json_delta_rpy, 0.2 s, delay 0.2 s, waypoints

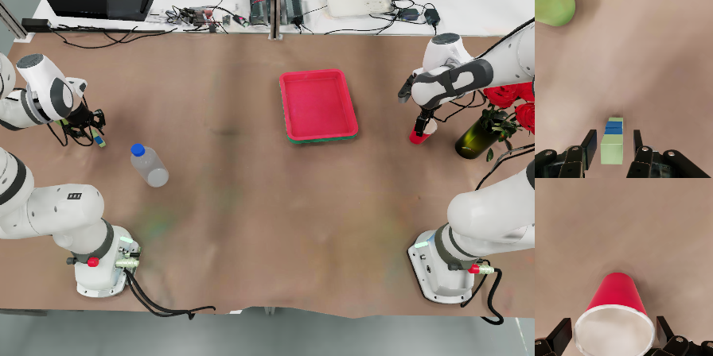R 436 -539 77, -15 -23 -96, 83 -56 0, 88. L 395 652 61, 0 0 -100, 57 -82 0, 42. Camera -239 5 1034, 43 2 -90, 2 -100 -1

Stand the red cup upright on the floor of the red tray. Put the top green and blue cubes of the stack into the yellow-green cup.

{"right": {"position": {"x": -0.2, "y": 0.5, "z": -0.8}, "rotation": {"roll": 0.2, "pitch": 0.1, "yaw": -0.2}, "grip": 0.54}, "left": {"rotation": {"roll": 0.1, "pitch": 0.2, "yaw": 0.0}, "grip": 0.03}}
